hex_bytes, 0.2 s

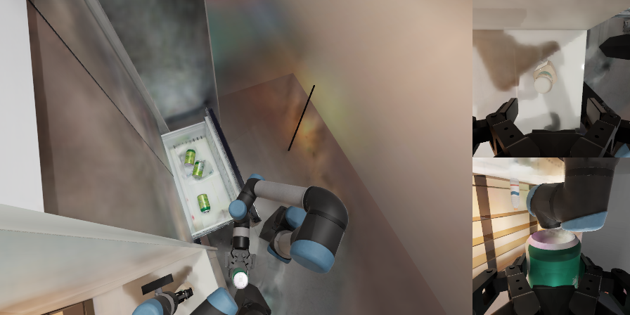R 12 1076 -95, -7 -9 -99, 100 5 -7, 59. L -221 950 -155, 0 100 -1, 92 1 38, 85. Camera 1546, 0 92 38, 100 0 0

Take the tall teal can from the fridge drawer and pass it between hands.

8048017FE8078037F6C76800800800800800800004
